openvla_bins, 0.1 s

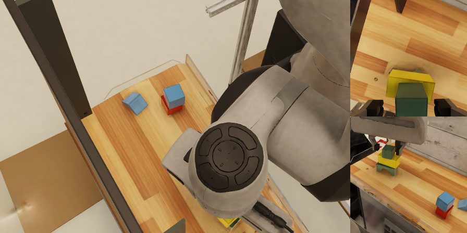R 78 123 782, 9 29 95, -79 -56 25, 54. Camera 851, 0 -41 -91

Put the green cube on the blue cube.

128 128 128 128 128 128 163
